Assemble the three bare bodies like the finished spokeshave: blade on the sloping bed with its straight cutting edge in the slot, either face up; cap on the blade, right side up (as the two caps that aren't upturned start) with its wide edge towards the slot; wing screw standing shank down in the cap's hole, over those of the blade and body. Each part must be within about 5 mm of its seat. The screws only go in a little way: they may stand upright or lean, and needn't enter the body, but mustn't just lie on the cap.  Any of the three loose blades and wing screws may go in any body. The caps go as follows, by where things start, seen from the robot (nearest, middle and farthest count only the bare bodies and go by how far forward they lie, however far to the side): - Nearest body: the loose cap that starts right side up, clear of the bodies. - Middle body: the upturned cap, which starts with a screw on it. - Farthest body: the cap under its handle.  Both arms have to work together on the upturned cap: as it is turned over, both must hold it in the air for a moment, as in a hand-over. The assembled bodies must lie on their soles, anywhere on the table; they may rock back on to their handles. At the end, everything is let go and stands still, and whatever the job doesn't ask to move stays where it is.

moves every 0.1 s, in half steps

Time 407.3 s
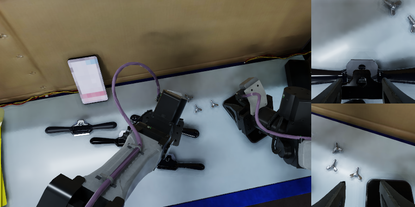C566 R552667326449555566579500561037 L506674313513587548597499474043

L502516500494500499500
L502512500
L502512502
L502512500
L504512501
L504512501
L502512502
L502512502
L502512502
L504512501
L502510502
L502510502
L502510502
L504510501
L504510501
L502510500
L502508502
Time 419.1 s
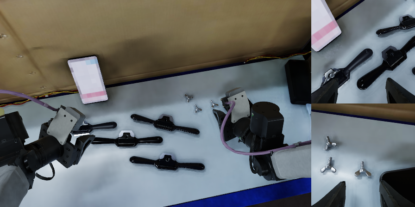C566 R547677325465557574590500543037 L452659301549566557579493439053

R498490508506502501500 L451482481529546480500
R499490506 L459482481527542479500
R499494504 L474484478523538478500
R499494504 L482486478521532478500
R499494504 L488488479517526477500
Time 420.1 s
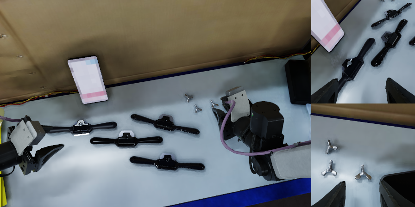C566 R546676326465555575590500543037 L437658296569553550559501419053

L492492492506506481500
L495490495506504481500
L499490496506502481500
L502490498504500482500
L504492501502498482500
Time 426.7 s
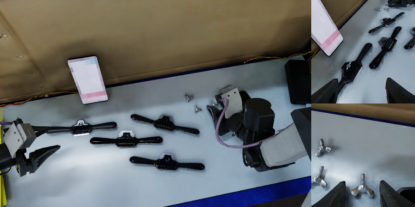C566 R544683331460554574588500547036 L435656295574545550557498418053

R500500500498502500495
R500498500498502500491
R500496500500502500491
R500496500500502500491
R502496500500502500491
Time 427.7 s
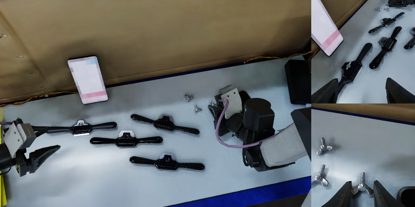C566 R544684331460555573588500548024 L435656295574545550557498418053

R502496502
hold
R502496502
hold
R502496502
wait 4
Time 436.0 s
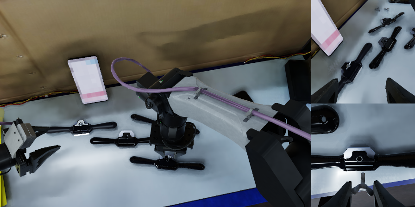C566 R509674287497594466600500491024 L436657295574544550557498418053

R494528501
R496526499
R498524500
R498520498
R498518498
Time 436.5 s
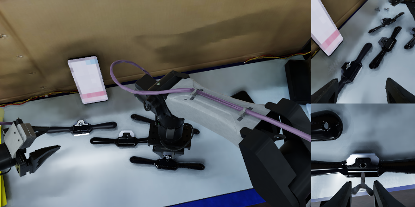C566 R508676288497594467600500491024 L436657295574544550557498418053

R500514498
R501514496
R503512497
R503512497
R503512497
R503512497
R503512497
R503512497
R503512497
R503510497
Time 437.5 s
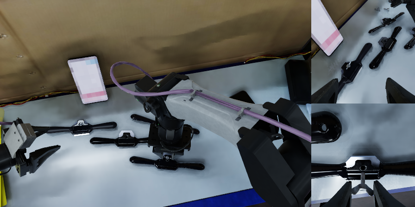C566 R508678288497594467600500490024 L436657295574544550557498418053

R500506498
hold
hold
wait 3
R500502500
R502506500
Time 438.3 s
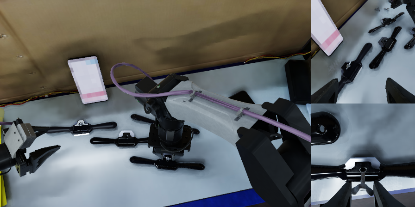C566 R508678287497594467600500490024 L436657295574544550557498418053

R502510500
R502512500
R500512502
R499510504
R499508504
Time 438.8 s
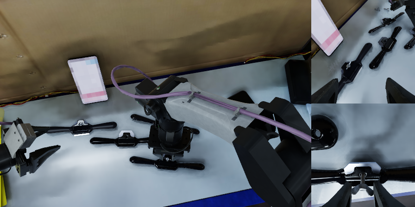C566 R508680287497594467600500490024 L436657295574544550557498418053

R500504502
hold
hold
hold
R502500502500498500519
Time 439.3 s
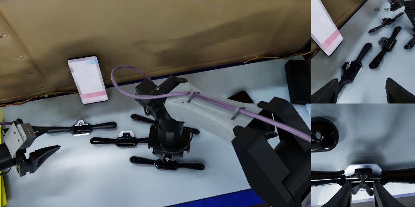C566 R508681287497594467600500490024 L436657295574544550557498418053

R502500500500498500519
R502500502500498500512
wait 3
R502494502
R502490502
R502468502
R502448502
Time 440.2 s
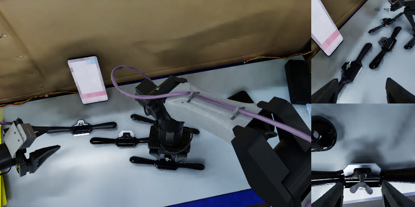C566 R508680287497594466600499490042 L436657295574544550557498418053

R504432509505498503500
R507420516513496505500
R517430526525490506500
R523440538537486508500
R532462550547484508500
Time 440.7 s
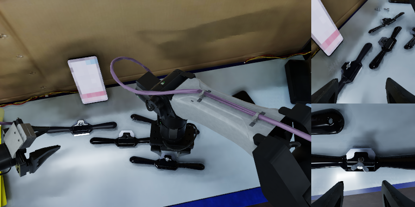C566 R510672289496596473600502494042 L436657295574544550557498418053

R539484558554482508500
R536492569558480508500
R528492578563480512500
R523488583566480514500
R522486587568478515500
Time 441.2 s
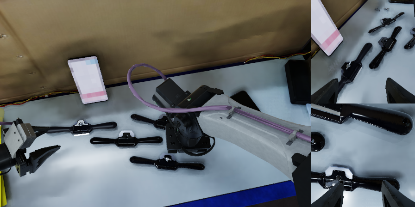C566 R519675294495600498600505506042 L436657295574544550557498418053

R519482592568478515500
R518480596570478515500
R516478596571480513496
R516474596573480514500
R514470597573480514500
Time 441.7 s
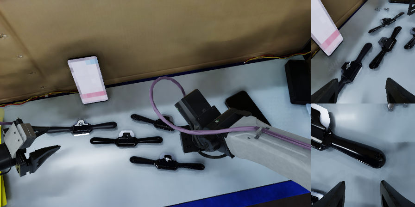C566 R526679302490597523598506518038 L436657295574544550557498418053

R513466599574480516500
R511460599574480516500
R506454595570480515500
R497448587564484514500
R492444582559486513500
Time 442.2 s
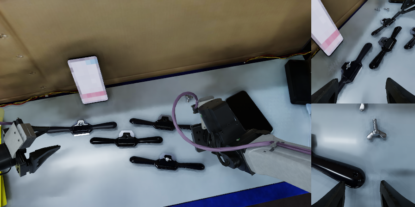C566 R532682311480585549595504531038 L436657295574544550557498418053

R493446572552488513500
R496450565546490512500
R498456557541492511500
R495462550537492510500
R497466544535492510500
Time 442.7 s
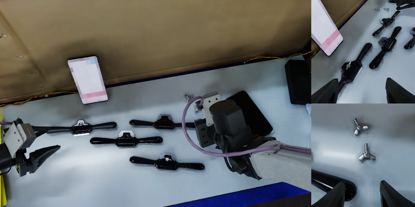C566 R533680317475575562593501536038 L436657295574544550557498418053

R497466542535492510500
R496464538529494508500
R492462535525496507500
R489460532521496507500
R492464527519498506500
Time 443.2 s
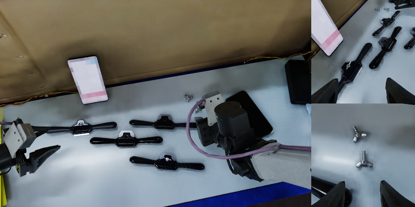C566 R534679319472570566592500539038 L436657295574544550557498418053

R494468525517500506500
R495470523515500505500
R497472522515500505500
R497472522513500505500
R497472522513500505500
R496472520513500505500
R496474520513500505500
R496472520513500505500
R496472520513500505500
R496472520514500503500
R496472520514500503500
R496472520513500505500
R496472520513500505500
R496472520513500505500
R496472520513500505500
R496472520513502505500
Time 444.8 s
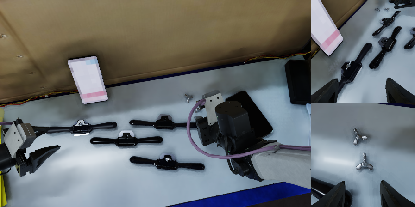C566 R533679320472569566592500539038 L436657295574544550557498418053

R496472520513500505500
R498474520513500505500
R498476518512500503500
R499478516512502503500
R497478516510502502500
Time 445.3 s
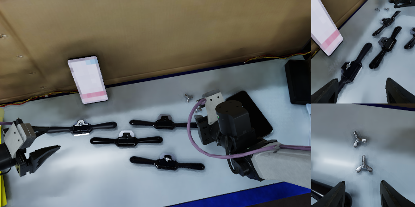C566 R533678321471568567592500539038 L436657295574544550557498418053

R497478516509502504500
R497478516509500504500
R497478516509500504500
R497478516509500504500
R497478516510502502500
R497478516510502502500
R497478516509502504500
R497478516509500504500
R497478514509500504500
R497478516509500504500
R497478516510502502500
R497478516510502502500
R497478516509502504500
R497478516509500504500
R497478514509500504500
R497478514509500504500
R497478516510502502500
R497478516510502502500
R497478516509502504500
R497478516509500504500
R497478514509500504500
R497478514509500504500
R497478516510502502500
R497478516510502502500
R497478516510502502500
R497478516509500504500
R497478516509500504500
R495478513509500504500
R497480514509500504500
R497480514509500504500
R497480514509500504500
R497482514510502502500
R497482512508502502500
R497482512508500502500
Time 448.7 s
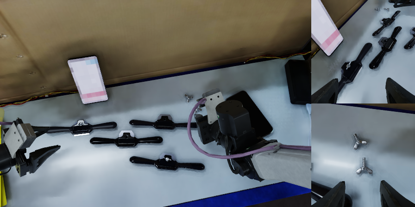C566 R533677321471567568592500539038 L436657295574544550557498418053

R497484512507500504500
R497484512507500504500
R497484512508500502500
R498484510508500502500
R498484510508500502500
R498484510508500502500
R498484510508500502500
R498484510507500504500
R498484510507500504500
R498484510507500504500
R498484510508500502500
R498484510508502502500
R500486510506502501500
R498488508
R498488508
R498488508
R498488508
R498488508
R498488508
R498492510
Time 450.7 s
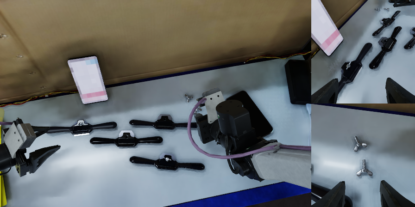C566 R533677322471566569592500540038 L435657295574544550557498418053

R497496514
R493508521504500501500
R494518527
R494522527
R495518523
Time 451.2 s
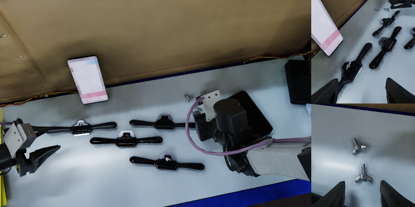C566 R532679324471566569592500539038 L435657295574544550557498418053

R493514521
R494514519504498501500
R497510514
R497510512
R496512509
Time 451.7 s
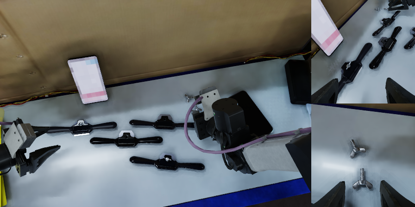C566 R532682326471565570592499539038 L435657295574544550557498418053

R496514507
R498514508
R496510507
R497508505
R499508504
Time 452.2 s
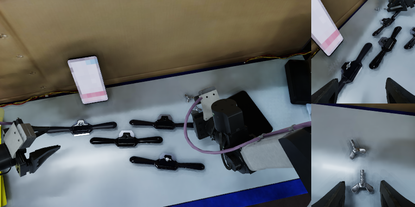C566 R532683327470564571592499539038 L435657295574544550557498418053

R500508502
R500508502
R500508502
R500508502
R500508502
R500508500
R500506498
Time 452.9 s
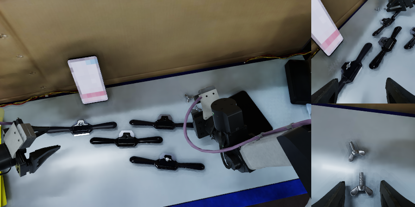C566 R531683328470564571592499539038 L435657295574544550557498418053

R501506496
R501506496
R501506496
R501506496
R501506496
R501506496
R501506496
R501506496
R501506496
R501506496
R501506496
R501506496
R503504497
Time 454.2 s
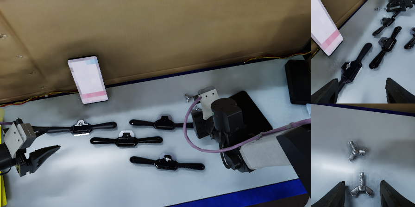C566 R531683328470564571592499540038 L435657295574544550557498418053

R503504497
R503504497
R503504497
R500502498
R500500500
R500500500498500500495
R500500500498500500495
R502500498498500500491
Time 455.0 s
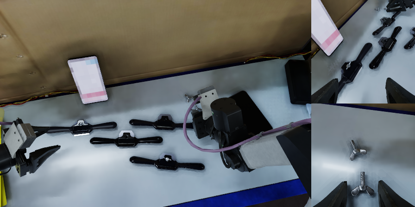C566 R531684327470565570592499540032 L435657295574544550557498418053

R502498500500500500491
R502496500500500500491
R502496502500500500491
R503496503500502500491
R503496503500502500491
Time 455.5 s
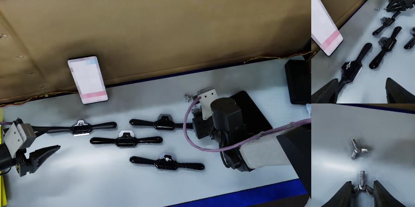C566 R531684327469565569591500541024 L435657295574544550557498418053

R503496503502502500495
R503496503502502500495
R503496503502502500495
R504496501502502500506
R504496501
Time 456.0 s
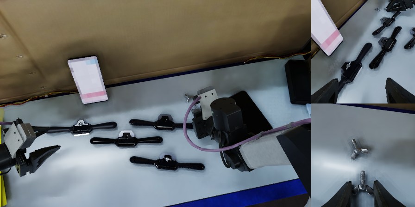C566 R531684327469565569591500541024 L435657295574544550557498418053

R504496501
R502496500
R502496500
R502496500
hold
R502496500
R502496500
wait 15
R500486502
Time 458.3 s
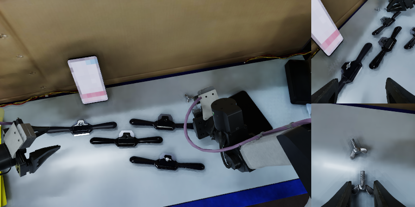C566 R531684327469565570591500541024 L435657295574544550557498418053

R500476502
R500450500
R500430500
R491430496492506500500
R481442494484510501500
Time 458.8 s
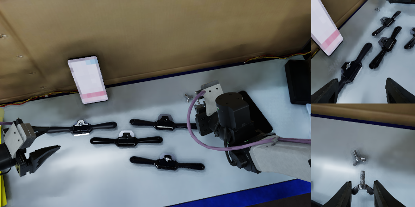C566 R531673327470564570592500539024 L435657295574544550557498418053

R466468488469518503500
R456490476460522504500
R455504470452528506500
R458508466450532505500
R460510467448536505500
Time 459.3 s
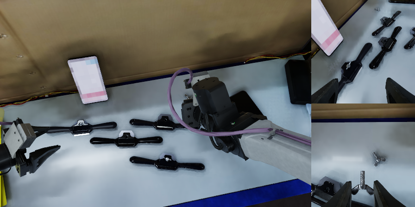C566 R522668325474576559595512527024 L435657295574544550557498418053

R461518463446536503500
R462526457444536502500
R463524455444536502500
R461520455444536502500
R456516456444534504500
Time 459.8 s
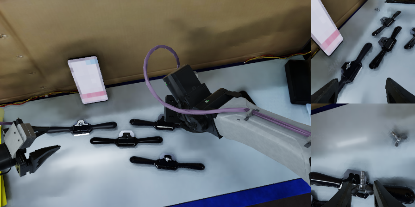C566 R513669321480590540598520503024 L435657295574544550557498418053

R455516453444534504500
R454516449444532504500
R454516447444532504500
R453514445444532504500
R452512447442532504500
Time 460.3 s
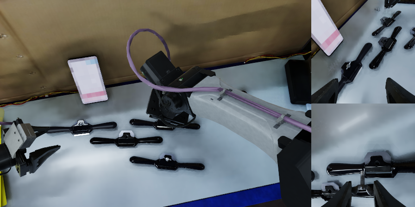C566 R504669316480596519595524481024 L435657295574544550557498418053

R452510447442532504500
R451510444442532504500
R454510441442530502500
R452508440440530501500
R450508440440530503500
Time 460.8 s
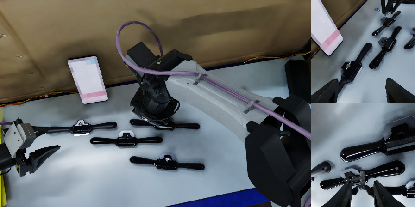C566 R492669312475597494587520455024 L435657295574544550557498418053

R451506442442530502500
R457506442445528500500
R466504448453522500500
R472504451457518499500
R477504456464516498500
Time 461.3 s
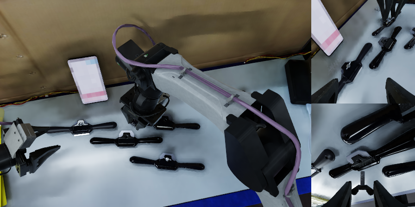C566 R485669307469592477579511439024 L435657295574544550557498418053

R477506462467512499500
R479506463470510498500
R481506465472510498500
R481506465472510498500
R481506465472508498500
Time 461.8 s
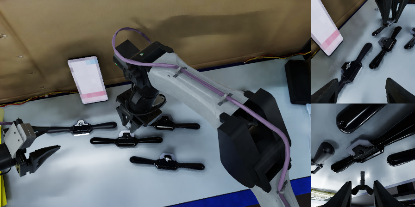C566 R481669304465588469574506433024 L435657295574544550557498418053

R484508470476506497500
R490508471480504496500
R496508472485502495500
R497508475487500495500
R497508475487498495500
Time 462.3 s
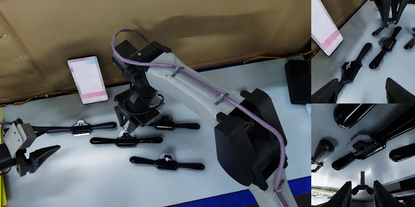C566 R480669304463587467572504431024 L435657295574544550557498418053

R497508477487498495500
R497508477487498495500
R497508477489498495500
R499510477489498495500
R499510477489498495500
R499510477489498495500
R499510477489498495500
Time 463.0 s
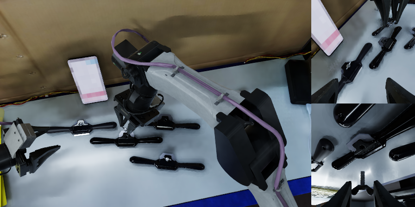C566 R480669303463587466572503431024 L435657295574544550557498418053

R499510477489498495500
R498510479489498495500
R499508485491500496500
R499502494
R500496498
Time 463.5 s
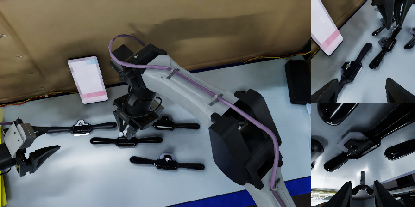C566 R480670301466586462573499431024 L435657295574544550557498418053

R500496500
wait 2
R498502502
R498508502
R495520503
R493526505
R492530507
R490528508
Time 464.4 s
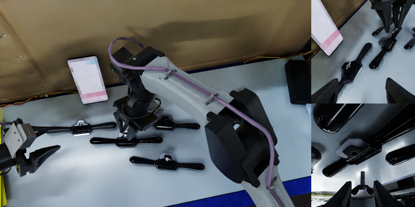C566 R480674301466586461572497431024 L435657295574544550557498418053

R490516506
R492514508
R492514508
R492518510
R494518511
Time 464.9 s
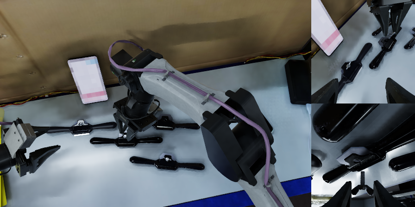C566 R479677301467586461572496431024 L435657295574544550557498418053

R494514511
R494506509
R494502509
R496500509
R496500509
R496500507
R496500507
R496500507
R496500507
R496500507
R496500507
R496500507
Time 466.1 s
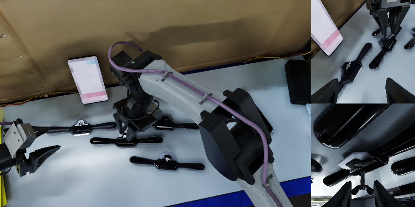C566 R479678301466586461572497431024 L435657295574544550557498418053

R496500507
R497500505
R497500503
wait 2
R499502504
R501504504
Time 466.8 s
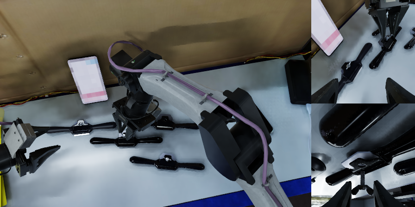C566 R478678302466586462572498431024 L435657295574544550557498418053

R502506502
R502508502
R500506500
R500506500
hold
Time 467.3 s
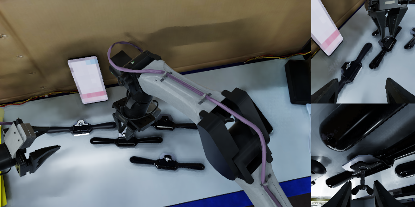C566 R478679302466586461572498431024 L435657295574544550557498418053

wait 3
R502504500
R502506500
R502508500
R502512498
R504514499
R505514497
R507514495
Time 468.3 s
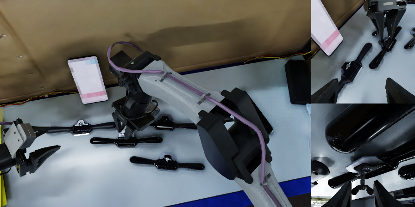C566 R477679303465586463572500431024 L435657295574544550557498418053

R507512495
R510512494
R510512494
R510512494
R510512494
R510512494
R510512494
R510512494
R509512496
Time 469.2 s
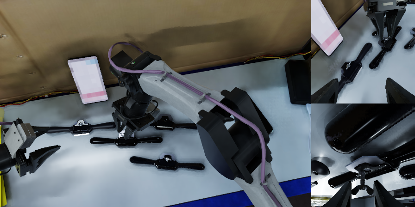C566 R477679303463585462572500431024 L435657295574544550557498418053

R500500500500500500500
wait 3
R500496500
R500490500
R500482498
R503472497
R503470495
R506468493
R506468493
R505470495
R505470495
R505470495
R505470495
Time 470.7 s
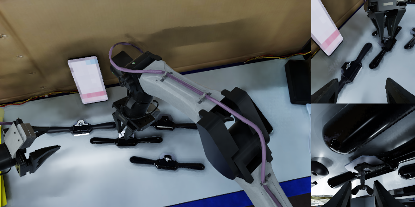C566 R477679303463585461572499431024 L435657295574544550557498418053

R505470495
R505470495
R503470497
R498472502
R493476505
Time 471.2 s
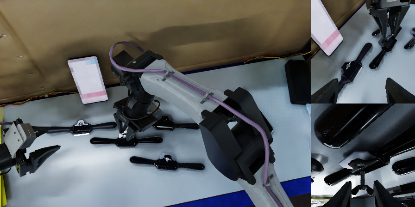C566 R479678302465585461572498431024 L435657295574544550557498418053

R493482505
R493486505
R493486505
R490486506503500505500
R490486506503500505500
R490486506503500505500
R490486506503500505500
